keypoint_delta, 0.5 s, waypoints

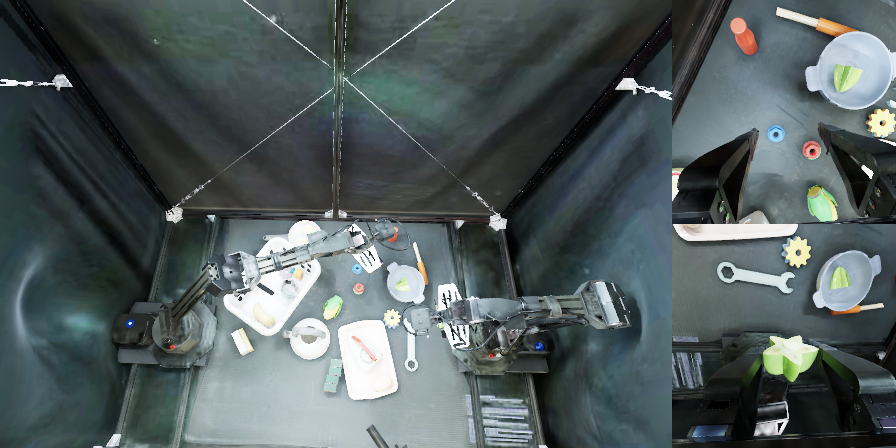R 296 1020 239, -7 99 16, -14 -16 98, 45. L 123 1110 458, 41 89 22, 48 -1 -88, 60. Camera 1248, 1 89 45, 100 -1 0

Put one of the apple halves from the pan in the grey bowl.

R447587627574489491548508477 L378470544465520523407514485
